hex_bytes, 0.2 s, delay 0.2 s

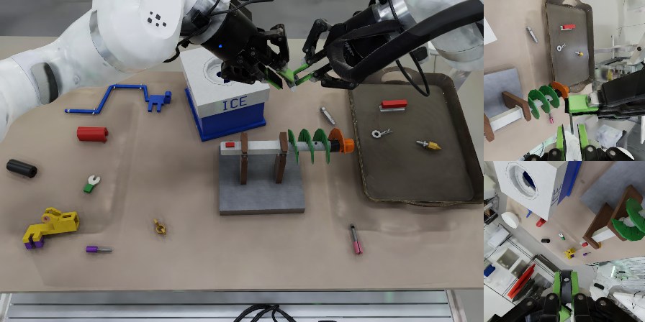R 113 547 500, -71 71 0, 50 50 -71, 12. L 76 527 477, 69 72 0, 72 -69 0, 16. Camera 858, 1 86 51, 100 -2 0

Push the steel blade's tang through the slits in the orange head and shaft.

800800800800800800FF7804804830800800800CF2
